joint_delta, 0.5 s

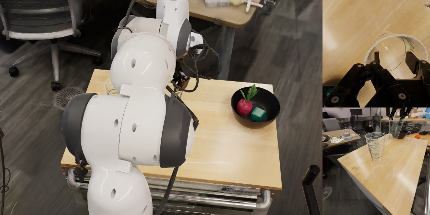R joints -4 0 0 -117 0 119 38, 553 -35 169, 1 0 -100, 67 74 0, 51. Camera -281 -107 1033, 65 8 -75, 12 -99 0

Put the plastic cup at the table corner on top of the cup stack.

R554483540622501354593501
